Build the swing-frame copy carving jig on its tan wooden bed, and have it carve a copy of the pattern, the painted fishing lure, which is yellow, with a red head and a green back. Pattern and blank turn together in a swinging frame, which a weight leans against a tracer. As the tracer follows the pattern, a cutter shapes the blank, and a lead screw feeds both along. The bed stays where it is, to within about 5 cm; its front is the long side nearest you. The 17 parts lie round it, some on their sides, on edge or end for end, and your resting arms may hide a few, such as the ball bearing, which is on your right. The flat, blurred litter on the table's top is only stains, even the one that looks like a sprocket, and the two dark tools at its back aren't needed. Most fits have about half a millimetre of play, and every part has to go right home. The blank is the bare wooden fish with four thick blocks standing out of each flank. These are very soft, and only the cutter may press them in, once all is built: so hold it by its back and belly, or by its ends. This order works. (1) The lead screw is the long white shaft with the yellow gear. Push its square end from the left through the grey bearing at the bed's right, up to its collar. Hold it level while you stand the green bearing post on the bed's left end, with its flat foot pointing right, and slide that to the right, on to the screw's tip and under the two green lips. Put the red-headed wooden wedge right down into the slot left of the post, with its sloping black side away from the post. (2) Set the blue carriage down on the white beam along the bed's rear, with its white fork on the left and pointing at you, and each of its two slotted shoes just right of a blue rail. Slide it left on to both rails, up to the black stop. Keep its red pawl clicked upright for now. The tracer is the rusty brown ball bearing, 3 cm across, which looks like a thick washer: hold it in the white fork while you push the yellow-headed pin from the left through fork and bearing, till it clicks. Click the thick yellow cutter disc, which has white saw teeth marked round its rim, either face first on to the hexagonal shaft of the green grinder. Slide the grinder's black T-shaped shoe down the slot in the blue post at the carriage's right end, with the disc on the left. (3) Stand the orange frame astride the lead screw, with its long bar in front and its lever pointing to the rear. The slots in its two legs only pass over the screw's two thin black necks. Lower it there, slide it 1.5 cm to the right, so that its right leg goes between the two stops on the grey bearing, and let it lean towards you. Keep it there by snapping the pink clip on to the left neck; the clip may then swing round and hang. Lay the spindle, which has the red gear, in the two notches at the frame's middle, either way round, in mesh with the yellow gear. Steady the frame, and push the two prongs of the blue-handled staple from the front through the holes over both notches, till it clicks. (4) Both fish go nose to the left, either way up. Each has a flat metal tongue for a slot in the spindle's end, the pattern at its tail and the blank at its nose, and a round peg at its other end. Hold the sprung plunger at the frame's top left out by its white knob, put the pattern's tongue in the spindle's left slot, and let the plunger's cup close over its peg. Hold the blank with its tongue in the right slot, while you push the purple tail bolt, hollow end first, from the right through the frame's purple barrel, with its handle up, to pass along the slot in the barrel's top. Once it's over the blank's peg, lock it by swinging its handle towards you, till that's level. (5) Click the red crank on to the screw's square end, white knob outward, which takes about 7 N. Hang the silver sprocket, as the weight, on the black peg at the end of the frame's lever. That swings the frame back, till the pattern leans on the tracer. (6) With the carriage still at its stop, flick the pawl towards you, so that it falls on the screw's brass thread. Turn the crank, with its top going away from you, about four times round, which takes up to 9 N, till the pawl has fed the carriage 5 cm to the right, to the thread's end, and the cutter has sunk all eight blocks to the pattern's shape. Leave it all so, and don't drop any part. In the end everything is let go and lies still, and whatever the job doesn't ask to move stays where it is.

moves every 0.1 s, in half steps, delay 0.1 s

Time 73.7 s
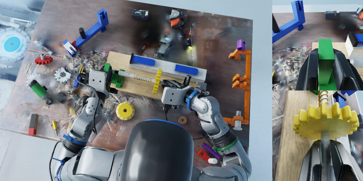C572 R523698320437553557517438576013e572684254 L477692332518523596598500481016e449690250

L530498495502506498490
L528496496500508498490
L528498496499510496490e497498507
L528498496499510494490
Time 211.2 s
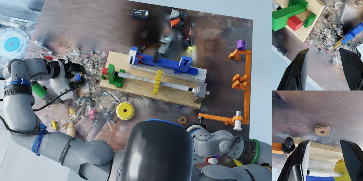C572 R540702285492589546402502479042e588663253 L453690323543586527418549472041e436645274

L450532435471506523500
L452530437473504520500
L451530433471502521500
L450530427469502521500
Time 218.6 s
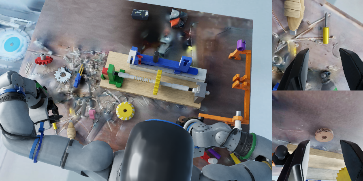C572 R540707289492591541402501478042e587663256 L431701288511596476406502467041e435641269

L497504490
L497504492
L497504492
L497504492
L497504492
L497504492
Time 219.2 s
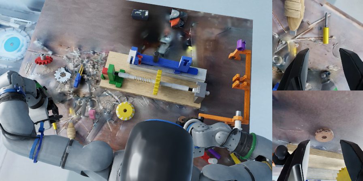C572 R540707289492591541402501478042e587663256 L431701288511596476406502467041e435641269

L497504492
L497504492
L497504492
L497504494
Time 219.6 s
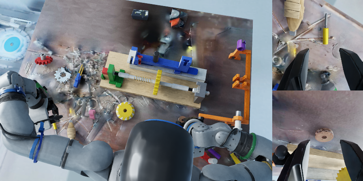C572 R540707289492591541402501478042e587663257 L431701288510596475406502467041e435641269

L497504494
R499510504 L495520491498500502500
R497518509 L494534489501500504500
R497524509 L494540487501500508500
R499524504 L494534489503500506500
R500516500 L497522490
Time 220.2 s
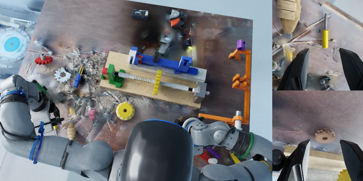C572 R540710291492590542402501479042e586665257 L431706287509597477406501467041e435642268

R498510498 L497518490
R497508496 L494518489
R497508496 L494518487
R499506496 L496518486
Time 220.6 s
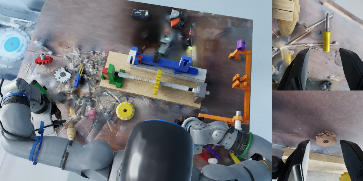C572 R540711291492590542402501479042e586666257 L431709287509597479406502467041e434642267

R497506496 L498516488
R497506496 L498516488
R497506496 L496514488
R497504494 L496514488
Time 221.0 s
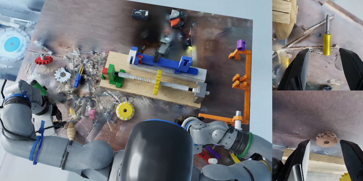C572 R540711292492590542402501479042e586666257 L431711287509597479406502467041e434642268

R497504494496498501473 L496510488496500503460
R497502494496498501473 L497506490496500503460
R499504494496500501483 L497504490496500503472
R499502494498500500488 L494504489496498503490
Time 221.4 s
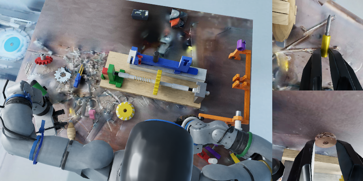C572 R540711292492590542402502478028e586666257 L431712287508597479405501467010e434642268

R497502496498500500488 L496504488496498503491
R497502496498500500488 L497504490496498503491
R497502494 L497504490
R497502494 L497504490
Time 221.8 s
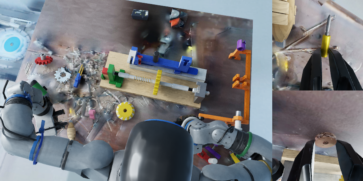C572 R540711292492590542402501478028e586666257 L431712287508597479405500467010e434642268

R497502494 L497504490
R497502494 L497504490
R497502494 L497504490
R497502494 L497502490
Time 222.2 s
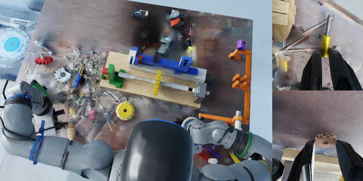C572 R540711292492590542402501478028e586666257 L431712286508597479406500467010e434642268

R497502494 L497502490
R497502494 L497502490
R490474498495500507490 L497502490
R482448499494502511490 L497502490
R460438506491508524490 L504476499501496496491
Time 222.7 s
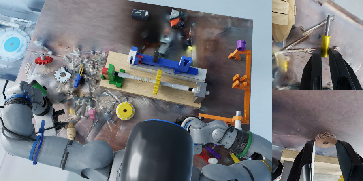C572 R539710291491591540402499478028e585665258 L431712286508597479406500467010e434642267

R445444510489514534490 L513448508507492491491
R437456514486518543490 L528434526518486483491
R440460517486520543490 L543440540527480476491
R441462521486520543490 L548450547530478471491
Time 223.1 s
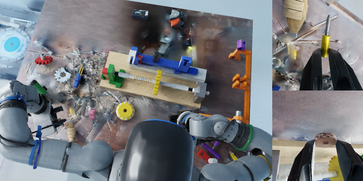C572 R530701292476591535403480486028e584664262 L433705288514598485408507461010e434640264

R441462523486520543490 L550454551532478471491
R445464527486522543490 L551458553534478471491
R448464528486522543490 L551460553534478472491
R450464530488522540490 L549462553534478472491
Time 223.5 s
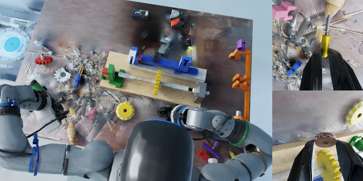C572 R520696295458586530410456499028e581667265 L441698296530595505417528452010e434639259

R452466532486522541490 L551464553536478470491
R455466533486522541490 L549464553536478470491
R457468535486524541490 L548468549534478471491
R459468537486524541490 L548470549534478471491
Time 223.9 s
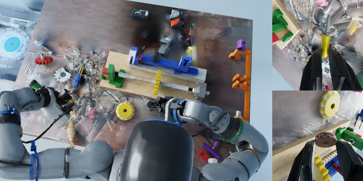C572 R511691299442576528424437514028e578671267 L448692304542586528430551449010e434638254

R463468538486524541490 L546470548534476471491
R468468541486526541490 L546470548532476471491e504490487
R470468543486526539490 L546472548532476471491e506484497
R472470545484526539490 L546470552534478472491
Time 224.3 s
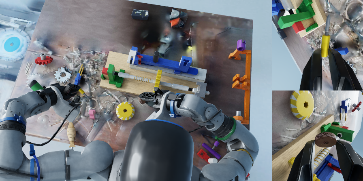C572 R505687304429564530443424530028e573675267 L456689311549572549448569451010e434637251

R476472544484526539490 L547462558540478472491
R479474546483526537490 L545464554538476472491
R481474547483526537490 L542476548534476472491
R485476549481528535490 L543480546532476473491
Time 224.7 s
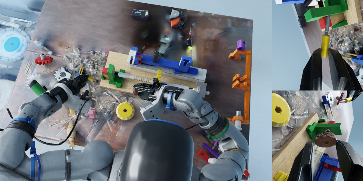C572 R500684310421552534466418546028e569679268 L463684320551552569466586461010e434636252

R487480548479528536490 L541482546532476473491
R491482546481526533490 L539482543530476473491
R492486542484524529490 L532486538529480477491
R495490535487520522490 L525488531524482482491
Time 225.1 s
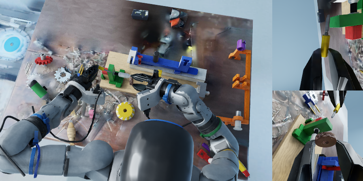C572 R497682317418541540490420559028e564682268 L471682327547530583485595474010e433639259

R496492529489516518490 L520492525520486487491
R498494525492512515490 L517492520515490490491
R499494518494510513490 L515494516513492490491
R498494516496508511490 L512494512511494492491
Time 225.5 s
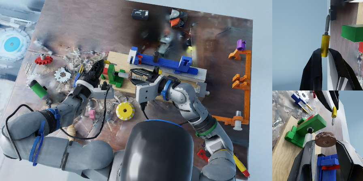C572 R497682321418536545503425566028e561684268 L474682332542518589494598483010e434642267

R498494512497506509490 L514496510509496493491
R498494512497506509490 L511494508509496495491
R498492512497506509490 L511494508507496495491
R496492513497506509490 L511494508507496495491
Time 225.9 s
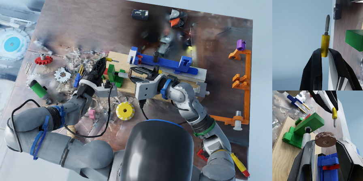C572 R496683323418534547508427568028e559684267 L475682334539513591498599487009e435644271

R498492510499504506490 L511494506507498495491
R499492506 L511492504505500495491
R499492504 L507490503
R498490502 L507490503
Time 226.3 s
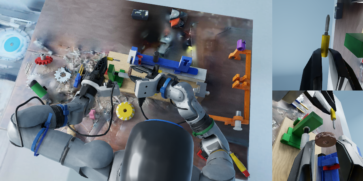C572 R496683324419533548511428569028e558685267 L476683334537511592501599488009e436645273

R498490502 L506490501506504499491
R498490502 L506490501506504499491
R498490502 L508490501
R498490502 L508490501
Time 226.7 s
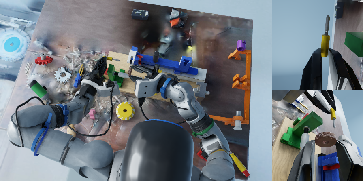C572 R496683324419533548511429569028e558685267 L476683335537511592501599488009e436645273

R498490502 L508490501
R498490502 L508490501
R498492500 L508490501
R498492500 L508490501
R498494500 L508490501
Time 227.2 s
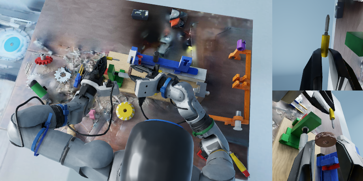C572 R496683324419533548512428569028e558685267 L476683335537510592501599489009e436645273

R498494500 L510490500
R498494500 L510490498
R498494500 L508490499
R496496499 L508490499
R498498498 L506492501
L506492501
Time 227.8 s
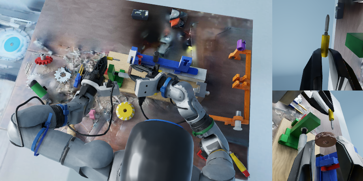C572 R496682324418532548512428568028e558685268 L476683335537510592501599489009e436645273

L506492501
L506492501
L506492501
L506492501
L504494499
L504496499
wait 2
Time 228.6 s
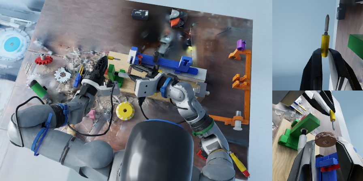C572 R496682324418532548512428568028e558685268 L477682335538509592501600490009e436645273

hold
R500498502 L508496499498500500491
R499496504 L512496496496500499491
R501496506 L514496496
R501496506 L512496498494500499491
R501496506500500502490 L512496498
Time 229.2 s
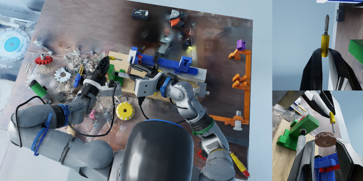C572 R496681324418532548512427568028e558684268 L478681334538510592501599489009e436645273

R501494508 L512496498494500501491
R501494508 L508498499
R501494506 L506498499
R501496504
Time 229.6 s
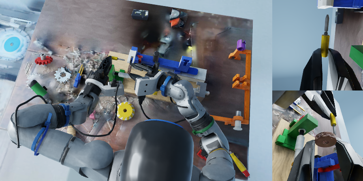C572 R496681325418531548512427568028e558684269 L480681334538512591501599486009e436645274

R501496504
R501496504
R501496504
hold
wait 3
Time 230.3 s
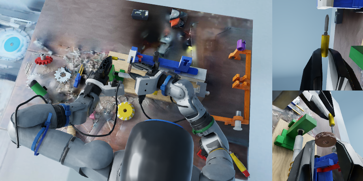C572 R496681325418531548512427568028e558684269 L480681334538513591501599486009e436645274

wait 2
R500500500
R501500504
R501500504
R501500506
R503500504500502500490
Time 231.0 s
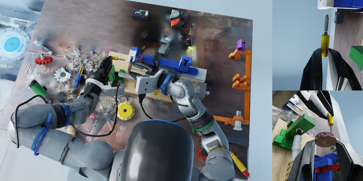C572 R496681326418531548513427568028e558684269 L480681334538513591501599486009e436645274

R503500506
R503500506
R505502505500504500490
R503502510
